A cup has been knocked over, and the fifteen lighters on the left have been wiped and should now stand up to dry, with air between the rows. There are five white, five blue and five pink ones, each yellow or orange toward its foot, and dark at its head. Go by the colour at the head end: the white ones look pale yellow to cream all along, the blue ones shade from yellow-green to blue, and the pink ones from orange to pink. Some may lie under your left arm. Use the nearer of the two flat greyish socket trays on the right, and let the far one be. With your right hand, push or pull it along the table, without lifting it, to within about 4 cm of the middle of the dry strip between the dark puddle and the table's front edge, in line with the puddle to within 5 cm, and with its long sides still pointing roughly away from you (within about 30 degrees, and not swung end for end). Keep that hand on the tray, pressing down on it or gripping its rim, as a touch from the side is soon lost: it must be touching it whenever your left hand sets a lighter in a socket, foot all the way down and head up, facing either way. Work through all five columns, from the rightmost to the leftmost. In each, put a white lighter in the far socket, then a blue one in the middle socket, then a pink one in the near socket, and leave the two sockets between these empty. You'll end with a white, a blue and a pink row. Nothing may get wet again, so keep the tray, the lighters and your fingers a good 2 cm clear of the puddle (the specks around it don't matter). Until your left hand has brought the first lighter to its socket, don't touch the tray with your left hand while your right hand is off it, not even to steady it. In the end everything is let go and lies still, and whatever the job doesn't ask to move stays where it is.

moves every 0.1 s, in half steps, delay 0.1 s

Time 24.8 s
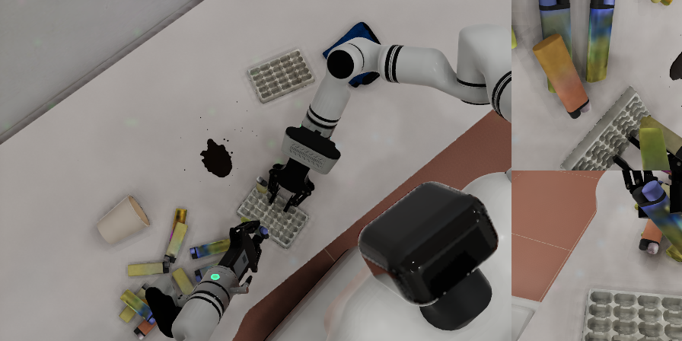C575 R507799308467576445414500551026e578711339 L496777294535567565468443576022e452689199

L542508521472454427490
L535510526475460436490
L526510535480466450490
L528516533481474456490
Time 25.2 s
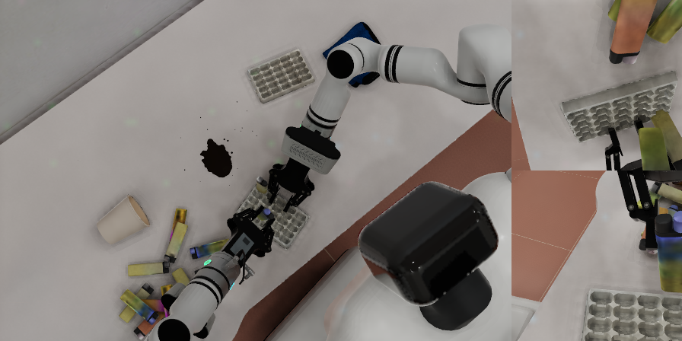C575 R507799308467576445414500551026e578711339 L501779300544561566427481566022e458699200

L525520534490486473490
L523524532495492486490
L517514520498496493490
L506500509
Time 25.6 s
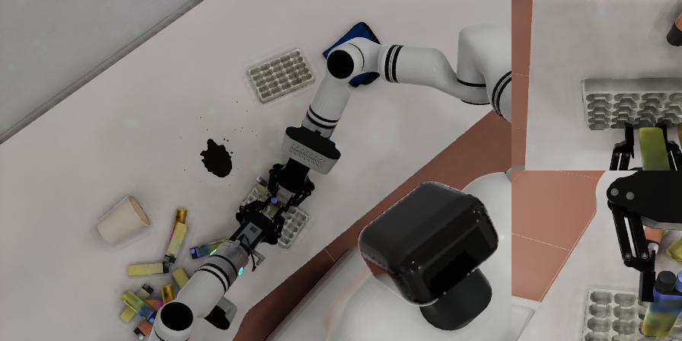C575 R507799308467576445414500551026e578711339 L505784305548558566419500559022e462705205

L498498503
L498498503
L498498503
L496498502
hold
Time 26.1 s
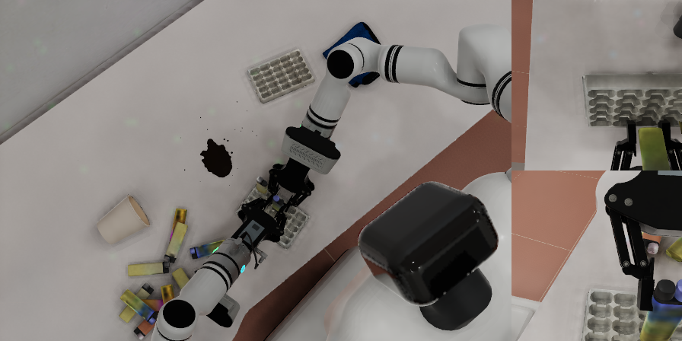C575 R507799308467576445414500551026e578711339 L506783306548558566419500559022e462705206

hold
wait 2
L502506504498500503490
R503504502 L505510506496502505490
R503504502 L508506509
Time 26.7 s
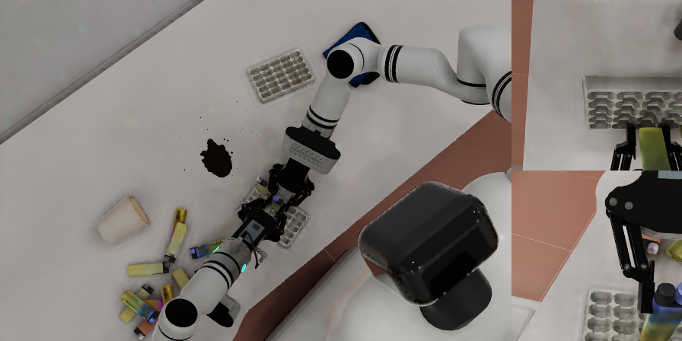C575 R507799308467576445414500551026e578711339 L506784306547559565419500558022e462705207

R503504502 L507506510
R503504502 L510508507
R503504502 L508508506
R503504502 L505508504
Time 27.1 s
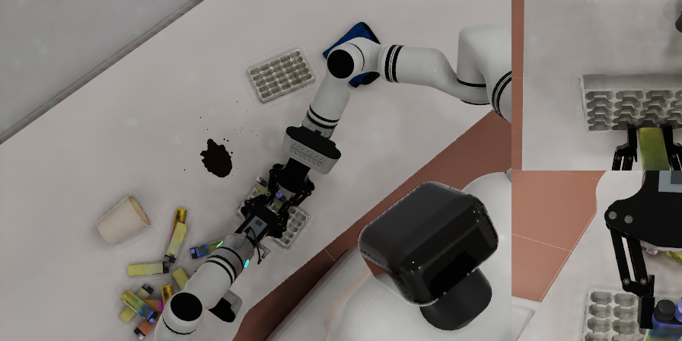C575 R507799308467576444414500551026e578711339 L507786308547560565419499559022e462705209

R503504502 L503508502
R503504502 L503506502
R503504502 L504506501
R503504502 L503508500
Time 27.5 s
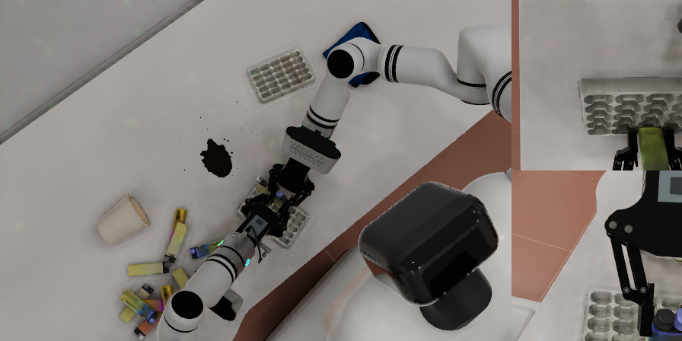C575 R507799308467576444414500551026e578711339 L507787308547560565419499559022e463706210

R503504502 L503510500
R503504502 L501512498
R503504502 L501514498
R503504502 L500514500
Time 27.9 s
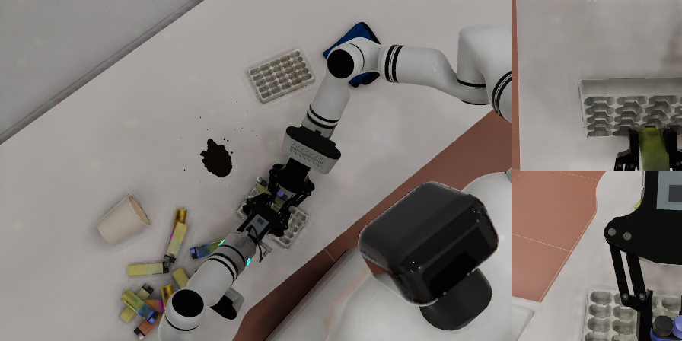C575 R507799307467576444414500551026e578711339 L508788309547559565420499559022e464707210

R503504502 L500512500
R502502501 L500504500
R500502500 L503500500
hold
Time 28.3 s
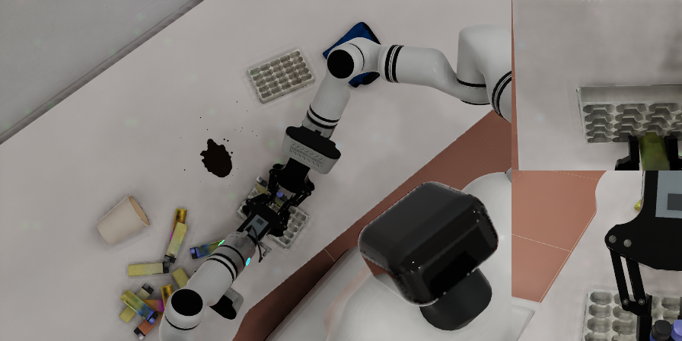C575 R507799307467576444414500551026e578711339 L508789309547560565419500559022e465708210

hold
hold
hold
R502502501 L501500498498500499514
R503504502 L501500498498500499510
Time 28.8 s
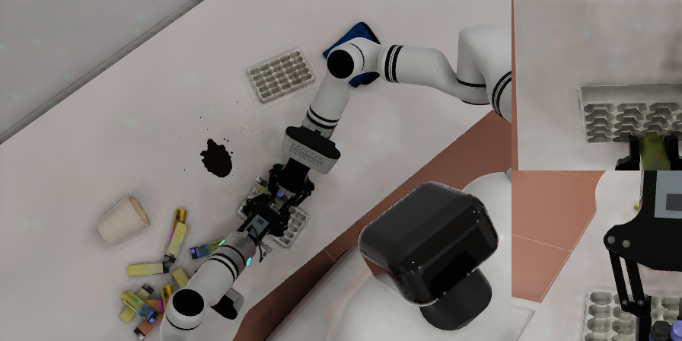C575 R507799307467576444414500551026e578711339 L508789309547560565419500559022e465708210

R503504502 L498500499500500500507
R503504502
R503504502 L486484482
R503504502 L472468464
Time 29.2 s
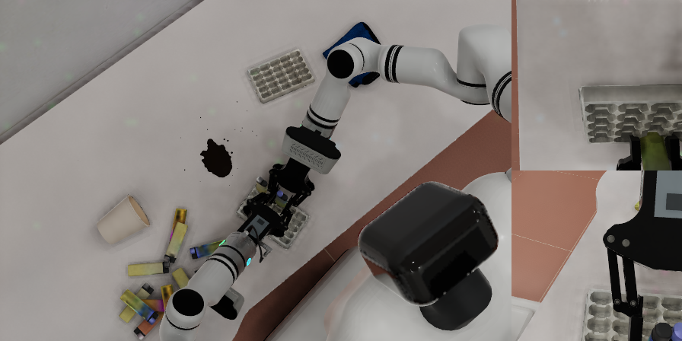C575 R507799307467576444414500551026e578711339 L508788308548560565419500559031e464707209

R503504502 L450466437502506514500
R503504502 L434468421505514526500
R503504502 L426478412510530547500
R503504502 L426486412513540562500
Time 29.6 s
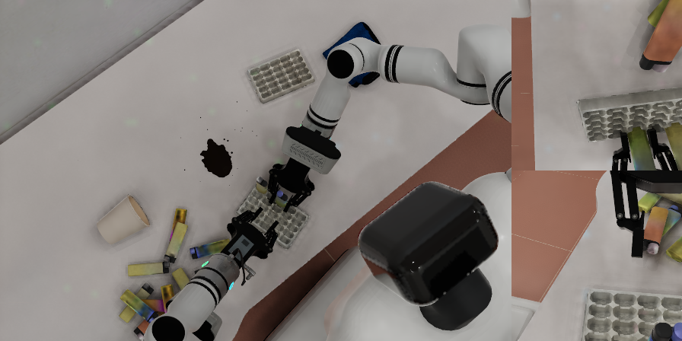C575 R507799307467576444414500551026e578711339 L499781296545563563426486566031e458698199

R502502501 L430490420512544564500
R500500500 L434494425510546563500
L436494429508552563506
L437496428506552562506e477422488
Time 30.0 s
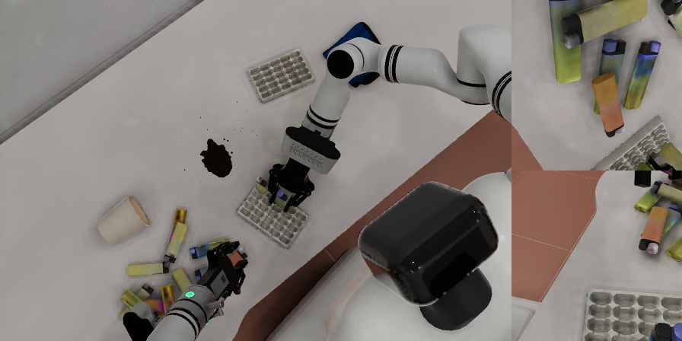C575 R507799307467576445414500551026e578711339 L487779279534576556467454583032e452683191

L435496434506556559500
L435498434502558557500
L439500434499558554500
L446504432498560553500
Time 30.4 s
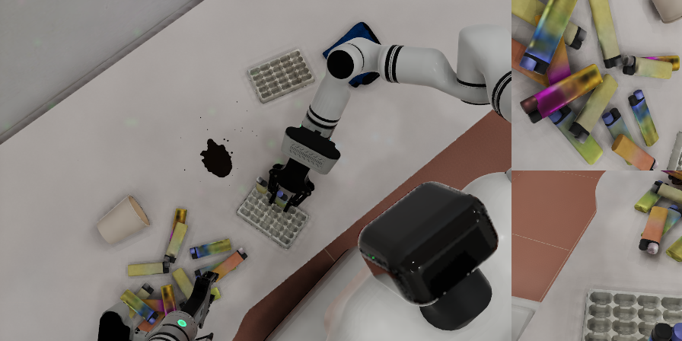C575 R507799307467576445414500551026e578711339 L475778265521586547525449582036e450670188

L450506437494562551500
L454508438490562547500
L457508448489564544500
L460510453488562543500
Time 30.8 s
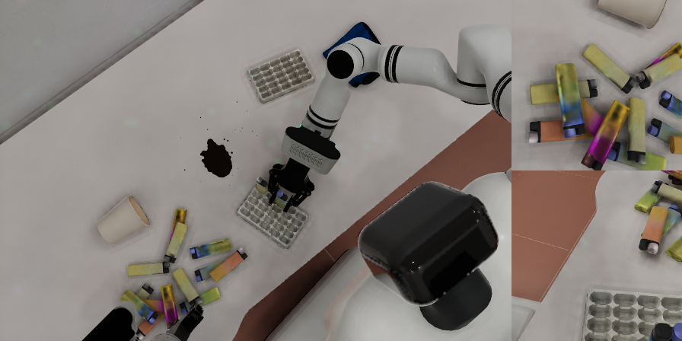C575 R507799307467576445414500551026e578711339 L465780253507593536575471559036e450664186

L468510463489552534500e502504497
L475512466488544526500
L484518475490532517500
L488520486493524512500
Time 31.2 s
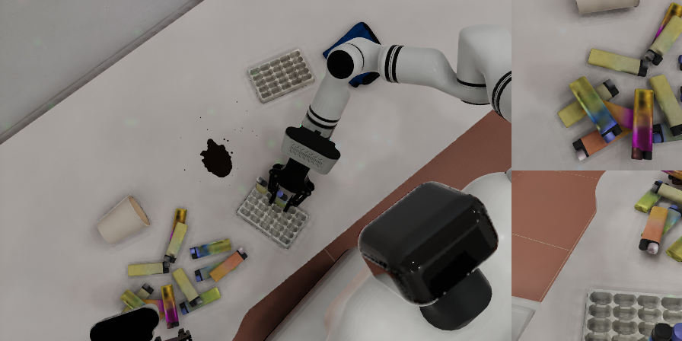C575 R507799307467576445414500551026e578711339 L458782244497596527596495529036e450663186

L492512497497512508500e504516495
Le506510492
L506502499
L504502498
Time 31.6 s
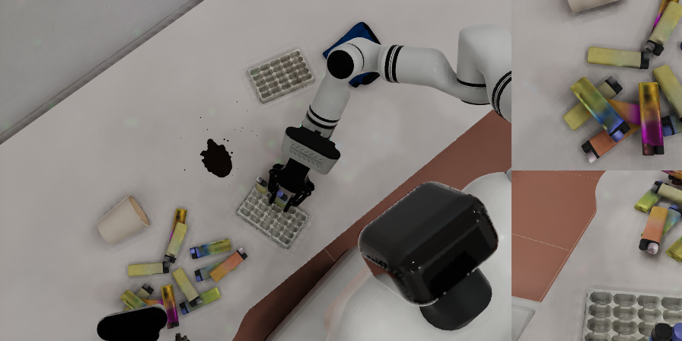C575 R507799307467576445414500551026e578711339 L457784243494597525598501521036e450666186

hold
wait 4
L499506522509500502500
L496510545518500503500
L500518547531500506500
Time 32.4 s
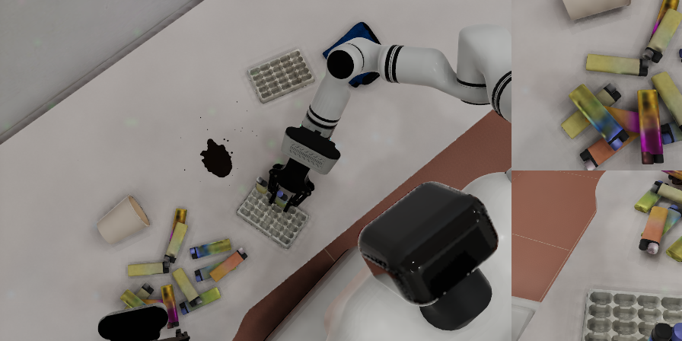C575 R507799307467576445414500551026e578711339 L456785247493595529598501521036e452669184

L501522546540500507500
L507532530536498505500
L508534533534498505500
L508534526517498500500
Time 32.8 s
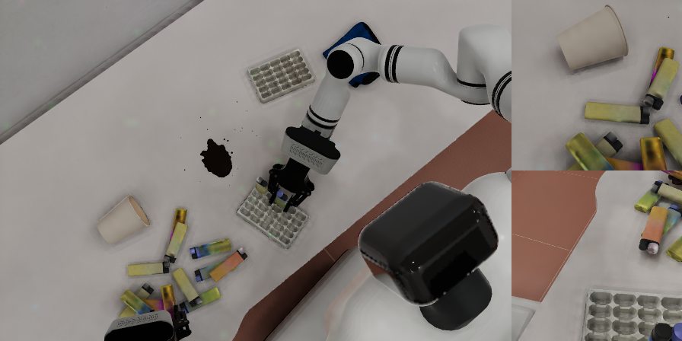C575 R507799307467576445414500551026e578711339 L454788256488585551598502520036e462679175

L510534520505498496500
L502522521
L502518514
L502510507500500500464
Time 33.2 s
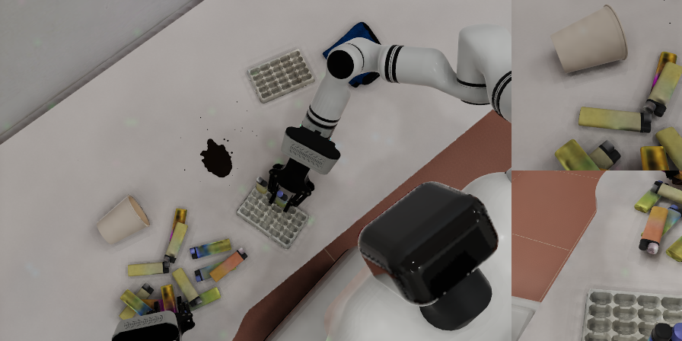C575 R507799307467576445414500551026e578711339 L455795260487581558598500521036e467689174

L500502503500500500464
L500502500500500500478
L498502499500500500479
L498500499500500500479
